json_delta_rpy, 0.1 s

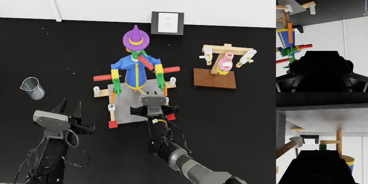R 538 -73 75, 93 1 -36, -1 100 -2, 20. L 445 175 200, 98 -13 -17, 15 98 13, 35. Camera 135 -4 824, 49 -2 -87, -3 -100 1

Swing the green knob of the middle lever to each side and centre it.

{"right": {"grip": 0.21}, "left": {"grip": 0.42}}
